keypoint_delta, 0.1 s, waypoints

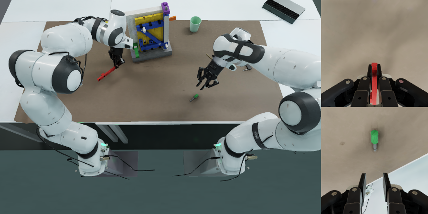R 223 916 524, -44 82 -36, 63 -1 -78, 28. L -276 963 697, -21 96 -20, 69 0 -72, 10. Camera 1034, 0 92 40, 100 0 0

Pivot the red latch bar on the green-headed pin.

R500500500496499504503500497 L502496499494500508508500494
